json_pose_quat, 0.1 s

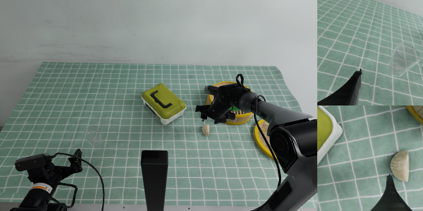R 365 -206 85, 26 6 -96, -17 -98 -11, 44. L 171 307 130, 92 3 -39, 12 -97 22, 100. Camera -128 -4 739, 65 1 -76, 1 -100 1
{"right": {"position": [0.365, -0.206, 0.085], "rotation": [0.043, -0.987, 0.092, -0.127], "gripper": 0.044}, "left": {"position": [0.171, 0.307, 0.130], "rotation": [0.057, 0.826, 0.114, 0.549], "gripper": 0.100}}

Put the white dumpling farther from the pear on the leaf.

{"right": {"position": [0.369, -0.203, 0.047], "rotation": [0.042, -0.989, 0.071, -0.123]}}
